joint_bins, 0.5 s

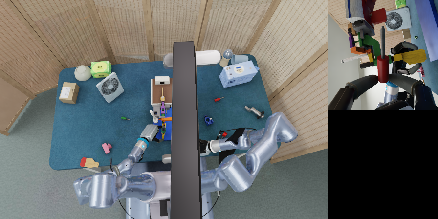R joints 40 -64 -1 -108 42 -20 27, 235 -122 118, 58 80 14, -15 27 -95, 14, tips 3 80 129, 5 119 136, -7 87 84, -25 86 81, -44 91 80. L joints -4 -114 -26 -100 -115 -33 230, 278 11 51, -15 -68 -71, 97 -23 1, 34, tips -1 66 136, 1 123 144, 11 83 87, 29 84 82, 48 90 80. Camera -38 22 1253, 37 -2 -93, -8 -100 -1

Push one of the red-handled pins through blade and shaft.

178 108 142 106 125 196 123 0 128 128 128 128 128 128 128 128 128 128 128 128 128 128 128 128 128 128 128 128 128 128 0 128 128 128 128 128 128 128 128 128 128 128 128 128 128 128
